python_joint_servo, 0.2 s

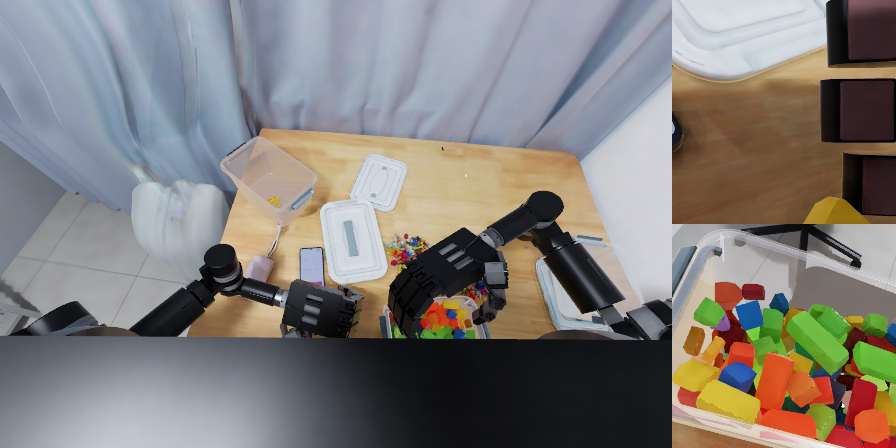R joints 133 -67 -127 -62 116 101 -65, 262 -267 237, -99 8 -9, 12 66 -74, 106, tips -36 85 167, 35 199 218, 31 226 194, 30 242 161. L joints 56 85 139 56 57 70 134, 297 0 66, -60 -36 -72, -46 88 -5, 20, tips -20 -99 157, -32 -126 145, -40 -136 113, -40 -154 87. Torso joints 18. Base. Camera 114 1 904, 50 1 -86, 1 -100 0
right.servo_j([2.316, -1.162, -2.219, -1.081, 2.028, 1.766, -1.127])
right.gripper.move(0.106)
right.move_thumb(-0.036, 0.085, 0.167)
right.move_index(0.035, 0.199, 0.218)
right.move_middle(0.031, 0.226, 0.194)
right.move_ring(0.030, 0.242, 0.161)
left.servo_j([0.986, 1.487, 2.426, 0.975, 0.999, 1.228, 2.338])
left.gripper.move(0.020)
left.move_thumb(-0.020, -0.099, 0.157)
left.move_index(-0.032, -0.126, 0.145)
left.move_middle(-0.040, -0.136, 0.113)
left.move_ring(-0.040, -0.154, 0.087)
torso.move(0.018)
base.move(0.000, 0.000, 0.000)

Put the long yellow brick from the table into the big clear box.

right.servo_j([2.305, -1.155, -2.214, -1.076, 2.034, 1.763, -1.136])
right.move_thumb(-0.036, 0.084, 0.168)
right.move_index(0.035, 0.199, 0.219)
right.move_middle(0.032, 0.226, 0.194)
right.move_ring(0.031, 0.242, 0.161)
left.servo_j([1.003, 1.486, 2.404, 0.996, 0.991, 1.198, 2.353])
left.gripper.move(0.019)
left.move_index(-0.032, -0.127, 0.145)
